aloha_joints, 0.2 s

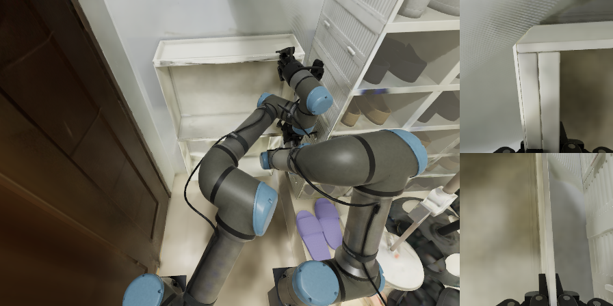R joints -84 -116 -114 -110 -83 178, 732 -336 494, 93 -3 36, -2 -100 -2, 6. L joints -129 -139 -44 5 142 93, 730 -243 783, 98 20 0, 0 2 -100, 13. Camera -76 -5 1190, 63 -3 -78, -6 -100 -2
[-2.251, -2.425, -0.763, 0.082, 2.476, 1.617, 0.15, -1.458, -2.029, -1.997, -1.912, -1.457, 3.111, 0.07]

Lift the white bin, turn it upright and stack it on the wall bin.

[-2.251, -2.427, -0.770, 0.091, 2.472, 1.617, 0.00, -1.455, -2.038, -1.997, -1.901, -1.462, 3.110, 0.00]
